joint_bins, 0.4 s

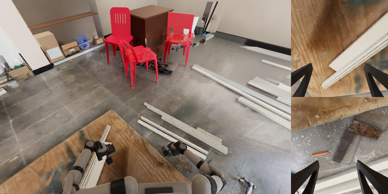R joints -20 40 -40 -99 -50 5 -78, 447 -154 103, 0 -1 -100, 87 50 0, 65. L joints -21 88 -21 -107 -26 -52 -65, 361 391 283, -1 0 -100, -53 85 1, 89. Camera -48 72 1340, 70 1 -71, -1 -100 -3

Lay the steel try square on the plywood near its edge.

135 100 134 158 118 154 135 179 128 128 128 128 129 127 127 253
